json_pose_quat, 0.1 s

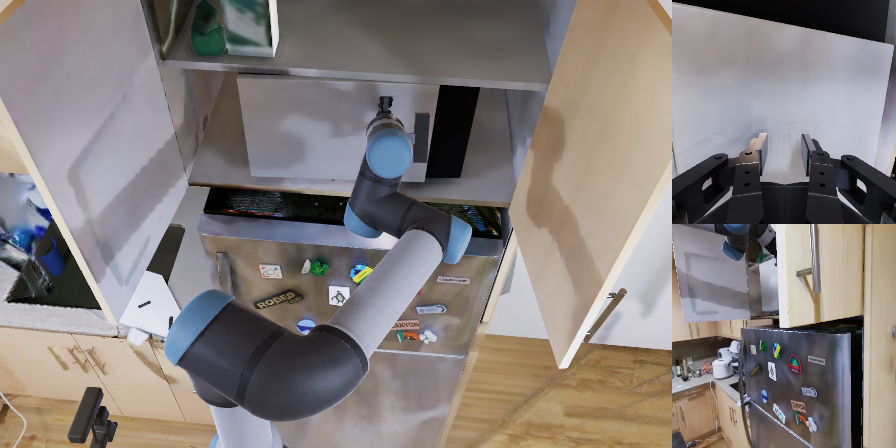R 675 -117 474, 86 -1 -50, -50 0 -86, 32. Camera -326 -48 1336, 64 2 -77, 3 -100 0
{"arm": {"position": [0.675, -0.117, 0.474], "rotation": [0.350, -0.612, 0.615, -0.354], "gripper": 0.032}}

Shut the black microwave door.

{"arm": {"position": [0.693, -0.120, 0.474], "rotation": [0.351, -0.612, 0.614, -0.355], "gripper": 0.031}}
